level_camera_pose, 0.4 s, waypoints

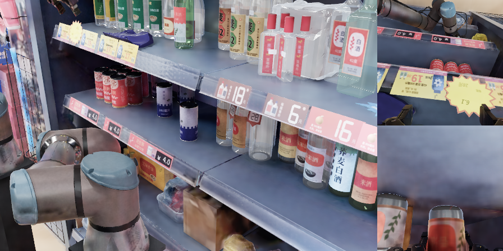R -339 889 1664, 45 42 78, -87 -1 50, 46. L -416 217 1475, 35 87 36, -75 3 67, 88. Camera 947, 0 40 92, 100 0 0
R415722666545542578413499550046 L396554619535587536425503567088

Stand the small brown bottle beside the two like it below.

R415725666545542578413499550011
